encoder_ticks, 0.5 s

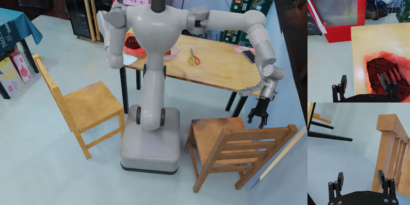R joints 81 91 112 -79 -23 -6 -44, -469 -534 223, -60 19 -77, 78 34 -53, 71. L joints 2 10 -25 -115 23 53 -59, 457 333 173, 77 -21 -60, -24 -97 3, 71. Camera -1170 -72 1073, 67 4 -74, 10 -99 3
2969,3086,3327,1152,1781,1976,1548,71,2074,2159,1763,743,2310,2655,1375,71

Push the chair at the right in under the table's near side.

2930,3271,3368,1197,1805,2098,1366,71,2074,2159,1763,743,2310,2655,1375,71
